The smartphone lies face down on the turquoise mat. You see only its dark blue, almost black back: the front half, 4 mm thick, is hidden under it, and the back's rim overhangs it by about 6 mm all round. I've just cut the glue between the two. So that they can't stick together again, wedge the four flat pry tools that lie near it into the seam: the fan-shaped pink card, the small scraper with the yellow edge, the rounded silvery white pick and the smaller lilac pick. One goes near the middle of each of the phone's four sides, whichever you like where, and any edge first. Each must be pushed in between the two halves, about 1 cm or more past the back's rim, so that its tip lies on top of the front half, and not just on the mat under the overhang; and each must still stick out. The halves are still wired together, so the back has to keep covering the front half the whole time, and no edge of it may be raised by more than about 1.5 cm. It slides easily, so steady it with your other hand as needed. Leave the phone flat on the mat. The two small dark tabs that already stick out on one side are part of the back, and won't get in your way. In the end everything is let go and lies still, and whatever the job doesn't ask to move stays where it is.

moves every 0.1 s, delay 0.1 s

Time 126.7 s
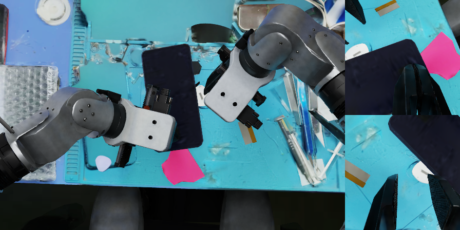C586 R513675269461585466421488560031e558624250 L500672256571568483478499402000e432629236

R509493490510476498500 L499497508500493496500
R508493491510476499500e506484506 L500497504
R509494491510476499500e506482507 L499498502
R509496489509476499500 L499498501
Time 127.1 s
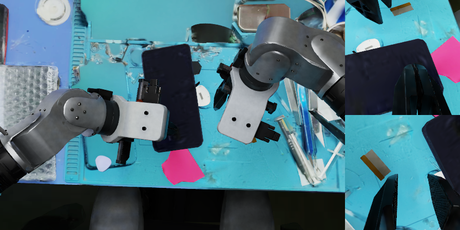C586 R519674264478592466406489532031e560621251 L500672258575565489487498401000e432630234

R508499486508476499500
R508499490509476499500
R508499491509476498500
R508500491509478498500e503489503
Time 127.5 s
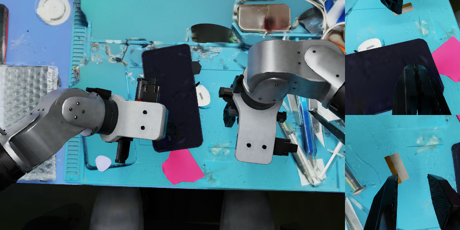C586 R523676260490594469401493508031e562618251 L499672259575565489487499401000e431630234

R507500493508481499500e503489503
R505501494506484499500
R499499496503489501500
R499498498503491501500
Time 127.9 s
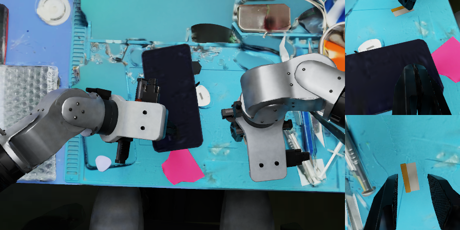C586 R527677256501597475401498487031e563616251 L499672259576565489487499401000e431630234

R499498498503491501500
R500498498503491501500
R501499498503491501500
R501499498503491501500e500493503
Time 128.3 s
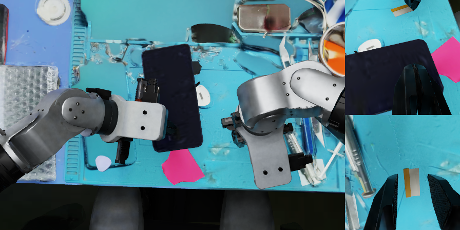C586 R528678255505598479403500477031e563616251 L499672259576565489487499401000e431630234

R500499498503492501500e500492504
R499497500502495501500
R497497500500497502500
R496496502
